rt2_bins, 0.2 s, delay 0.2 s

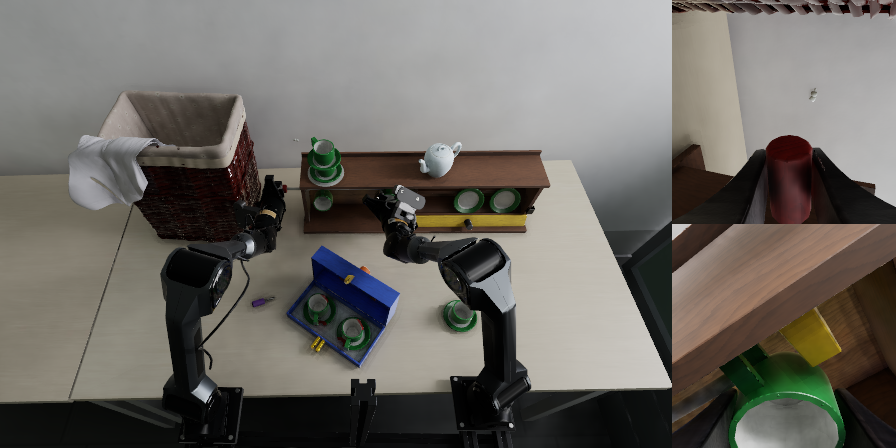R 497 -133 124, 92 0 -39, -22 -81 -54, 52. L 526 162 150, 95 -9 -31, 31 -2 95, 23. Camera -158 4 998, 55 0 -83, -3 -100 -3

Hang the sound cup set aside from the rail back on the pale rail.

0 129 147 128 128 128 128 150 128 127 128 129 128 127 224
